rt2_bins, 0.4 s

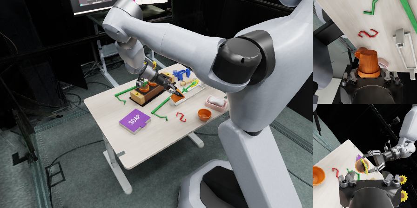R 344 -64 221, 18 93 -33, 64 14 75, 78. L 360 51 152, -47 -64 -61, 88 -40 -25, 63. Camera -252 611 825, 62 -41 -67, -56 -83 -1

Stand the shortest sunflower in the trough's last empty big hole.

0 128 128 128 128 128 128 32 125 108 145 124 117 93 193
